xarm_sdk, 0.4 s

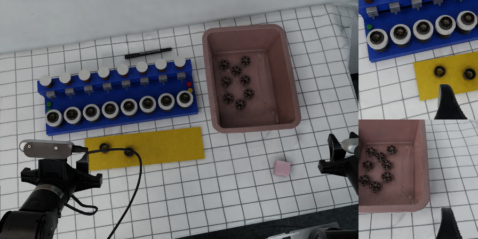R 209 -330 234, 82 -12 -56, -13 -99 1, 37. L 281 218 240, 61 -17 -77, -29 -96 -1, 37. Camera 99 40 953, 29 -6 -95, -21 -98 0
right.set_servo_cartesian([208.7, -329.8, 234.3, 178.7, -56.0, -6.5])
right.set_gripper_position(316)
left.set_servo_cartesian([280.9, 218.4, 239.8, -179.1, -39.6, -17.4])
left.set_gripper_position(315)

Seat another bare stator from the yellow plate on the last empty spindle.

right.set_servo_cartesian([208.8, -330.0, 234.0, 178.7, -55.9, -6.6])
right.set_gripper_position(320)
left.set_servo_cartesian([230.4, 267.4, 230.0, -178.0, -48.9, -10.8])
left.set_gripper_position(324)
